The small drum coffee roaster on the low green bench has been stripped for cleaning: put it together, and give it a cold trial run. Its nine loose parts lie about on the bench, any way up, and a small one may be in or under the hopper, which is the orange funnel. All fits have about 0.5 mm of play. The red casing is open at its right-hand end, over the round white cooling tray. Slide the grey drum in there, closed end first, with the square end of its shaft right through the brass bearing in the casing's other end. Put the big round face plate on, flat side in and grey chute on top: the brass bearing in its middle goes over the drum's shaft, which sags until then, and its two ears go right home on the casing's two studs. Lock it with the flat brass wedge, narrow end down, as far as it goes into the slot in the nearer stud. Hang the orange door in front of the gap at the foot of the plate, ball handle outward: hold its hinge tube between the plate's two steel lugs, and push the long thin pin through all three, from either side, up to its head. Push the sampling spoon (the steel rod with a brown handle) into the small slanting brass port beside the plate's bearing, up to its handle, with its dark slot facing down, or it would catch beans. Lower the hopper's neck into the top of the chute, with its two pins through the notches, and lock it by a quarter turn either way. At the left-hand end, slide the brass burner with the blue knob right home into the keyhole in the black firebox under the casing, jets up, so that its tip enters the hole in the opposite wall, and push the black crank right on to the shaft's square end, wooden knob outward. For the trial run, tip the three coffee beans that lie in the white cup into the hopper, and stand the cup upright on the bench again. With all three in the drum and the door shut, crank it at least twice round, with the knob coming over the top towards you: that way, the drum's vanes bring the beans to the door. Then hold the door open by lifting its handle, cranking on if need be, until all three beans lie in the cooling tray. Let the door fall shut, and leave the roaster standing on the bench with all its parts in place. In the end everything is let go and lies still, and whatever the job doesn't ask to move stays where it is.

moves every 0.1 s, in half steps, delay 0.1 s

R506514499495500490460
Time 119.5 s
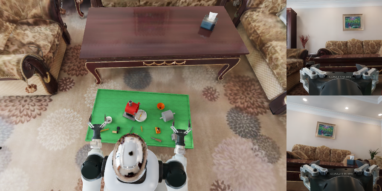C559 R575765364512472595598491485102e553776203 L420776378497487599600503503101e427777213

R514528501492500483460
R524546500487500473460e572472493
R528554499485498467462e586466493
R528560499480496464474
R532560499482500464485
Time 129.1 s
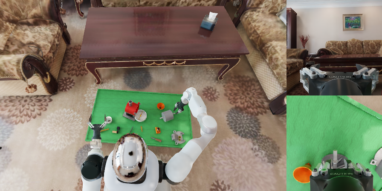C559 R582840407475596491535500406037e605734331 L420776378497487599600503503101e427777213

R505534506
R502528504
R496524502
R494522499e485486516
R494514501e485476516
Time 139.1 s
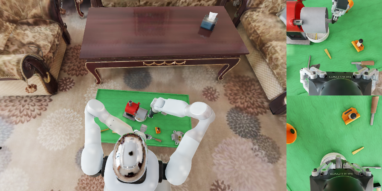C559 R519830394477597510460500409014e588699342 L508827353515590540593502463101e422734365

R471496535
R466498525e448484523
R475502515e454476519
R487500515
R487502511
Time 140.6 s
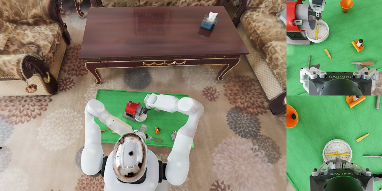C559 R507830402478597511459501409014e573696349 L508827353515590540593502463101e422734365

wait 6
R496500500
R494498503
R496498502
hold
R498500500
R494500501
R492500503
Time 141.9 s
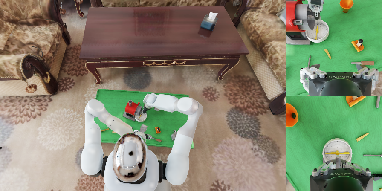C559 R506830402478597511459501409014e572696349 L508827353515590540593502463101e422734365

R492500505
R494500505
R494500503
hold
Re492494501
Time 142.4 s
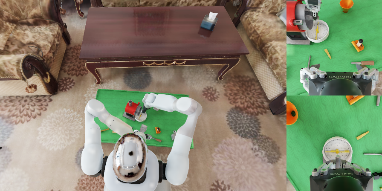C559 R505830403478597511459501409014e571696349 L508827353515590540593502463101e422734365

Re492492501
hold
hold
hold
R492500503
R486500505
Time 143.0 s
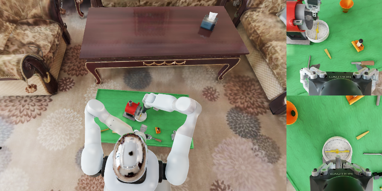C559 R504830403478597511459501409014e570696350 L508827353515590540593502463101e422734365

R487500507
R488500505
R488500503
R488500503
R488500503
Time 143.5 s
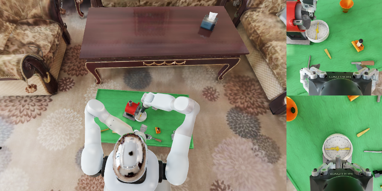C559 R502830405478597511459501409014e568696350 L508827353515590540593502463101e422734365

R490500503
R490502503
R492502501
R496500500
R496498500
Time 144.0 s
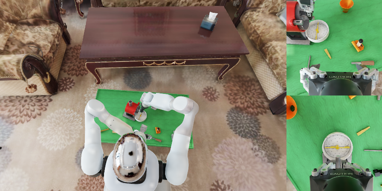C559 R500830405479597511459501409014e567697351 L508827353515590540593502463101e422734365

R496500500
R496500500
R496500500
R496498500
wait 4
R496500502
R490500505
R488502505
R492502505
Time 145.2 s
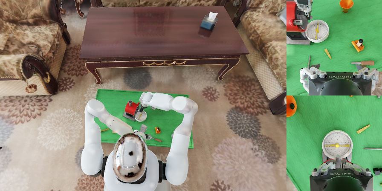C559 R498830406478597511459501409014e566697351 L508827353515590540593502463101e422734365

R494502503
R496502500
hold
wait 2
R498500500500500500522
R500500500500500500522
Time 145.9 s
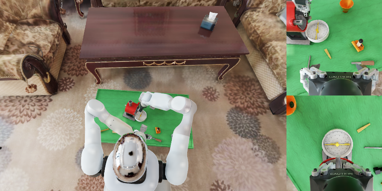C559 R497830406478597511459501409015e564697352 L508827353515590540593502463101e422734365

R500500500500500500520
R504502500500500500507
R510482497
R514464495
R516448494
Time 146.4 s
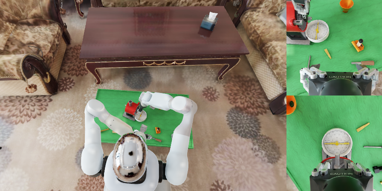C559 R498828406478597511459501409035e565696351 L508827353515590540593502463101e422734365

R513446491
R509454493
R507462493
R505480493
R504492496
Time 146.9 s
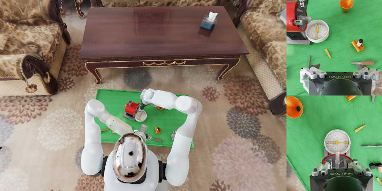C559 R500817405478597512459502409035e568689348 L508827353515590540593502463101e422734365

R502500496e492494501
Re492494501
hold
hold
hold
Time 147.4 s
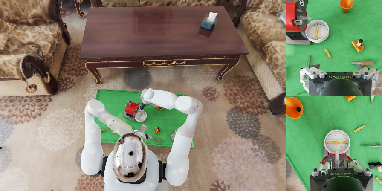C559 R500816405478597511459501409035e569687347 L508827353515590540593502463101e421733365

R511502493498508500535 L482490498
R521500488500518500535 L463482496
R532498481500530500526 L447474493e464440498
R533496473500536500508e524476480 L443472490e463426496
R537496468500536500500e518470478 L453474495
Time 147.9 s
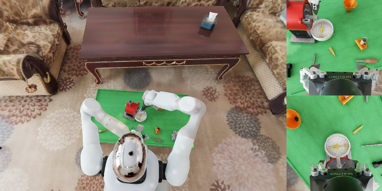C559 R505817402480597515444501417069e573686345 L501823352515590540593501463101e416727364

R543496470500536500500 L463482494
R543498470500538500500 L481490496e498456498
R541500470500538500500 L492496497e517450504
R539498468500538500500e514476480
R543498470500538500500e512476479
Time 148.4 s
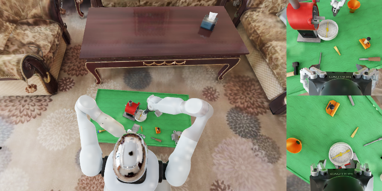C559 R515816396486597521419501441069e579681340 L495820352515590541593501463101e413716363

R543498470500536500500 Le518472502
R543500470498538500500 Le522466504
R543502470500538500500
R541502472500538500500
R543508468498538500500
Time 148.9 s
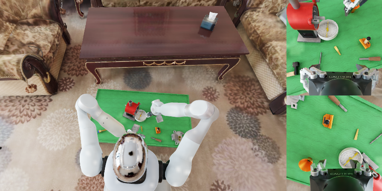C559 R526816389493597525404501472069e584678335 L495820351515590540593502463101e415712363

R541508472500538500500 Le520472502
R543510470500540500500 Le520470502
R543512470500540500500e533518489
R543512470500538500500e533522489
R537514468498538500500
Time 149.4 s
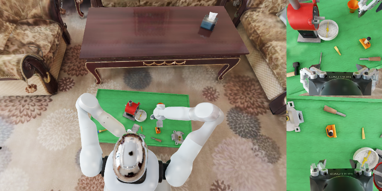C559 R537818382503597526400501507069e590680332 L495820352515590541593502463101e417709363

R537512468498538500500
R539514470500538500500
R543516468500538500500
R543516468498540500500
R543518468498540500500e533528487 Le508490501
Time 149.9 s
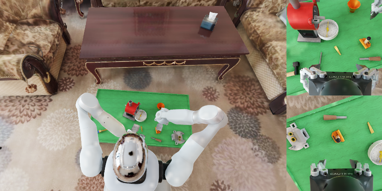C559 R547821375511597524409500541069e596684329 L495820352515590540593502463101e417708363

R541518470500538500500e535532486 Le508490501
R537522468500538502500
R537522470500540500500
R541524468498540500500
R539526468498538500500
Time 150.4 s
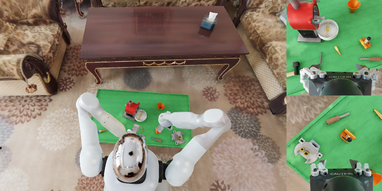C559 R557826368518596519429500570069e603690326 L495820352515590540593502463101e418707363

R541526470500538500500
R541528472500540500500
R541528472500540502500
R542528474500540502500
R540526474500538500500
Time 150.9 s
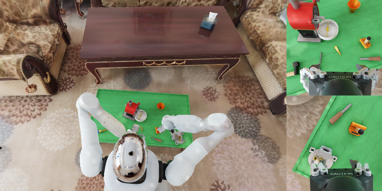C559 R568832360523597511457500590069e609696323 L495820351515590540593502463101e418707363

R534522479500534500500
R528516483500524498500
R533508493502518496500
R527510491500518498500
R523510492500516498500
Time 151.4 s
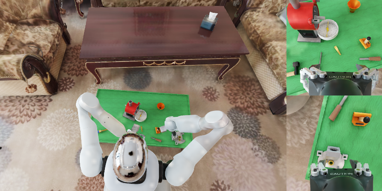C559 R574837355524597506480499598069e606693325 L495820352515590540593502463101e418707363

R518506494500512498500e481484512
R518504494500510498500
R516506496500510500500
R516506494500512500500e483486510
R515508492500512498500e474482517
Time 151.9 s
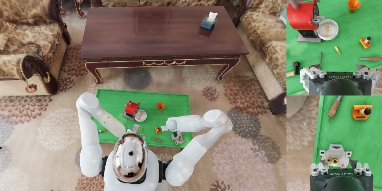C559 R577839353525597503491500600069e604691326 L495820352515590540593502463101e418707363

R512502499
R506500499
R504500502
hold
hold
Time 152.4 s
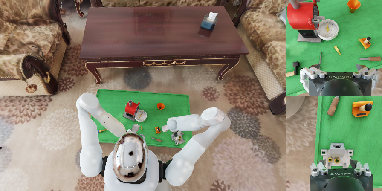C559 R579840353526597502494500600069e601690329 L495820352515590540593502463101e418707363

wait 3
R502524500
R502548498
R500538496e471514533
R498532500e461506536
R503532506
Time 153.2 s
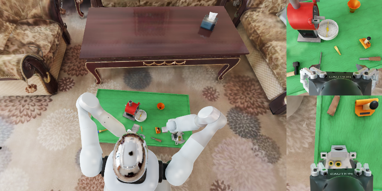C559 R579846352526597502495500600069e598694333 L495820352515590540593502463101e418707363

R504536500
R502530500e467512529
R500524502e455502533
R506518501
R506512499
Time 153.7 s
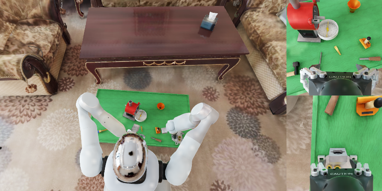C559 R580853353526597502495500600069e590696340 L495820352515590540593502463101e418707363

R502512500e464498522
R502514502e454496527
R506514503
R506514501
R502510498e470500517
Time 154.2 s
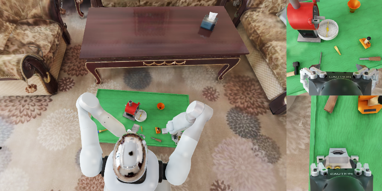C559 R581857353526597502495500600069e584696344 L495820352515590540593502463101e418707363

Re469496515
hold
hold
hold
R498498504
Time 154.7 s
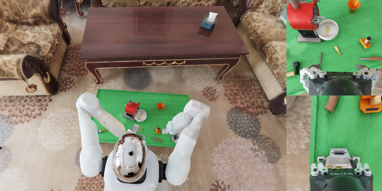C559 R581858352526597502495500600069e581696345 L495820352515590540593502463101e418707363

hold
hold
hold
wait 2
R500502498500498498483
R498502498500498498483
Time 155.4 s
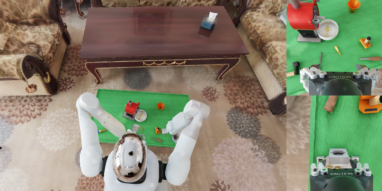C559 R581857353526597502494500600067e580696345 L495820352515590540593502463101e418707363

R500502498500500498460
R498500498500500500460e484498506
R498500498500500500460e484496506
R498500498500498500460
R500500500500500500460
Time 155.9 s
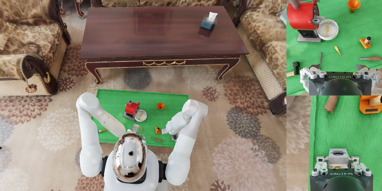C559 R581858353527596502494500600048e578696346 L495820352515590540593502463101e418707363

hold
hold
hold
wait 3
R500476500
R500450500
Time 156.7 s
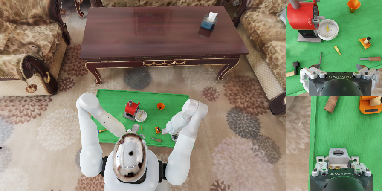C559 R580857353527596502494500600048e578694346 L495820352515590540593502463101e418707363

R493432507502500504490
R485428510503502510490
R468428521504506522490
R453430535505508532490
R448430543508508535490
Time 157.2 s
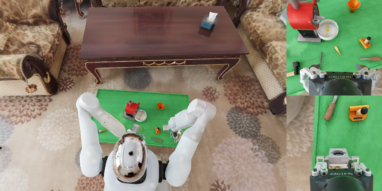C559 R575841355515599503497498600048e582680337 L495820352515590540593502463101e418707363

R448430543510508535490
R448434543510508535490
R444436542508508535490
R446442546508510535490
R445446550510510535490e557512450
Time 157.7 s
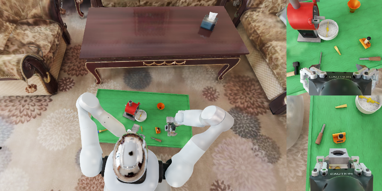C559 R560825365483598508506493600048e594672321 L495820352515590540593502463101e418707363

R444456548510510535490e556526458
R440462546508510537490
R465478530504506522490
R469484529506504521490
R451478535507506531490
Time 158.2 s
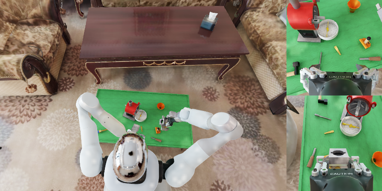C559 R548817374458589516515490598048e605677314 L495820352515590540593502463101e418707363

R444480542508510537490
R442484544508510537490
R444492544506510536490
R444496544506508536490
R444504544508508537490e520580520
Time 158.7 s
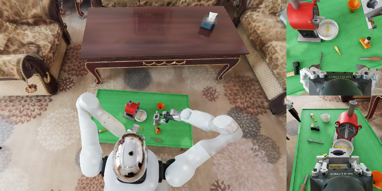C559 R534813383434571524526491596048e611689315 L495820352515590540593502463101e418707363

R446512542508510537490e516588522
R446518542506510538490
R444520542508510535490
R446524544507510533490
R451522535505508532490e499606514
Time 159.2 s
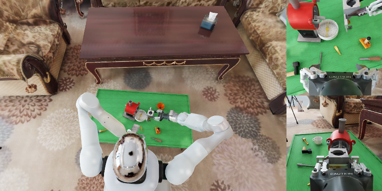C559 R519816393417544534536495593048e612709323 L495820352515590540593502463101e418707363

R468516525504504522490e510588495
R476506522503504514490
R474500525503504510490
R470498519503502510490e500544496
R477500514503502508490e507546485
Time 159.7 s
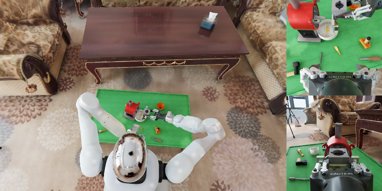C559 R511819399413530538540499592048e611725325 L495820352515590540593502463101e418707363

R485498514
R487496511
R485494512
R483494510e505522489
R483494510e507528485
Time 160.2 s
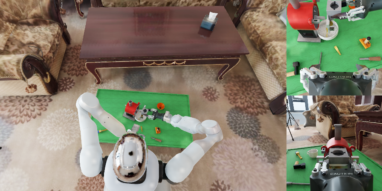C559 R507820401412528539540499591048e611731325 L495820352515590540593502463101e418707363

R489494509
R494494505
R498496504
R498494504
R498494502
R498494502
R498496502
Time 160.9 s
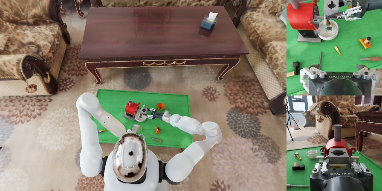C559 R505820402412527539541500591048e612734323 L495820352515590540593502463101e418707363

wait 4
R498498502
R497496506
R496496504
R498496504e502508496
Re503508494
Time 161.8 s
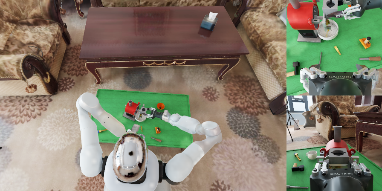C559 R505819403412527539541499591048e611734323 L495820352515590540593502463101e418707363

hold
R498504498
R496504500
R494504501
R494504501
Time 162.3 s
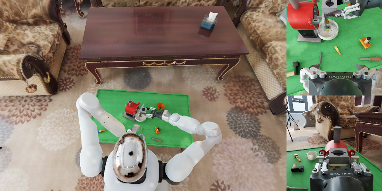C559 R504818403412527539541499591048e612735323 L495820352515590540593502463101e418707363

R492502503e503518492
R492500503e503522490
R496498502
hold
hold
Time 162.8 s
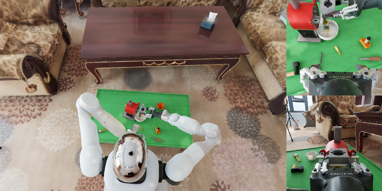C559 R503819403412527539541499591048e612737322 L495820352515590540593502463101e418707363

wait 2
R500496502
R500492502
R498492502
R498492502
R498496500
R498496500
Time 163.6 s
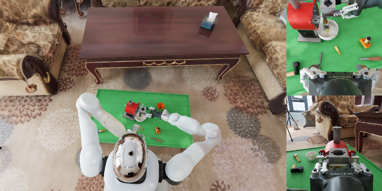C559 R503818404412527539541499591048e612737322 L495820352515590540593502463101e418707363

R498496500
R498496500
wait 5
R500498500
hold
hold
R496500500
R494500503
R490500503
R490500503e500514496
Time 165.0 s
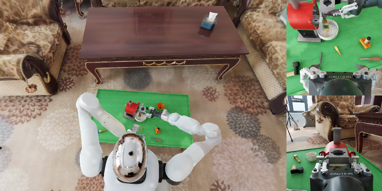C559 R502818404412527539541499591048e612737322 L495820352515590540593502463101e418707363

R494500503e501514494
hold
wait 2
R494500503
R488500505
R488500505
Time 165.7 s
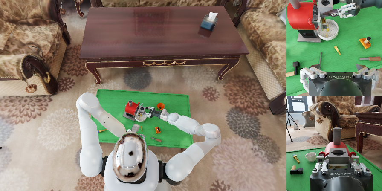C559 R501818404412527539541499591048e612739321 L495820351515590540593502463101e418707363

R492500503
R492500503
R490500503
R490500503
R494500503e500512496
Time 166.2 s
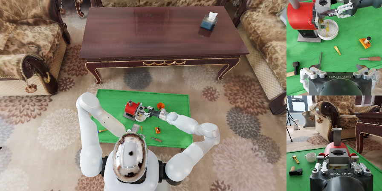C559 R499818405412527539541499591048e611739322 L495820351515590540593502463101e418707363

R496500500e500512496
hold
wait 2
R494500503
R488500505
R484500506
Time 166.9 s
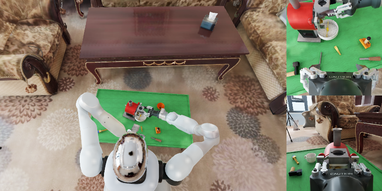C559 R498818406412527539541499591048e611741322 L495820351515590540593502463101e418707363

R484500506
R486500505
R490500503
R494500503
R496500500
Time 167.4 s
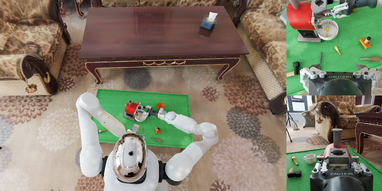C559 R496818407412527539541499591048e609741324 L495820351515590540593502463101e418707363

R496500500
R496500500
R496500500
R496500500
R496500500
R496500500
R496500500
R496500500
R496500500
R496500500
R498500500500500502522
R500500500500500502522
R500500500498500500520
R506510497498500498507
R523504490
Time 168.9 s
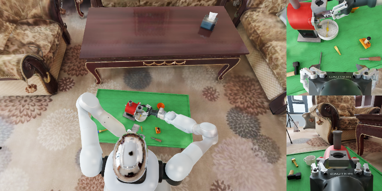C559 R495816407412526539541499591068e610741323 L495820351515590540593502463101e418707363

R538500482
R535502486
R526504483
R526502481
R531504485
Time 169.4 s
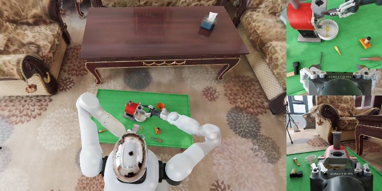C559 R501814405412525539541499591068e613739320 L495820351515590540593502463101e418707363

R525506485e514504477
R517506488e512506481
R517508490
R515506488
R519508488
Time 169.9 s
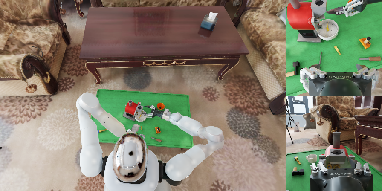C559 R505813403412526539541499591068e615739316 L495820351515590540593502463101e418707363

R519506488
R515506490
R509508493
R505510493
R505510493
